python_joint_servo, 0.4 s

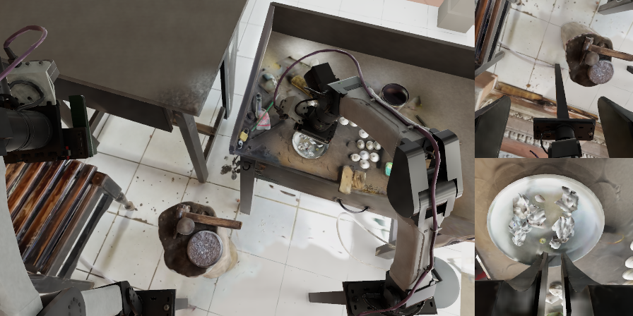R joints 18 125 99 -55 -4 -48, 418 -192 44, 13 11 -99, 91 -42 7, 13. L joints 12 85 111 -87 6 9, 274 356 324, 49 0 -87, 3 -100 1, 87. Camera 17 58 839, 40 -2 -91, -4 -100 0
right.servo_j([0.310, 2.189, 1.735, -0.959, -0.072, -0.833])
right.gripper.move(0.013)
left.servo_j([0.214, 1.480, 1.940, -1.520, 0.102, 0.151])
left.gripper.move(0.087)

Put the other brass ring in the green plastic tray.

right.servo_j([0.321, 2.196, 1.737, -0.991, -0.086, -0.855])
right.gripper.move(0.012)
